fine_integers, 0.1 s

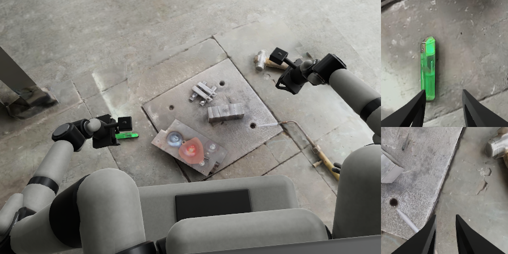R 504 -284 136, 27 28 -92, 73 -68 0, 21. L 395 289 49, 4 -33 -94, -100 -5 -2, 40. Camera 28 69 985, 38 -4 -92, -10 -100 0
50407,-28424,13594,-26941,-11701,-5420,2100,39526,28852,4914,20957,-20082,3784,3974

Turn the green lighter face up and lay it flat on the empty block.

50393,-28451,13581,-26946,-11705,-5413,2208,39853,28223,4204,20795,-19958,3666,4156
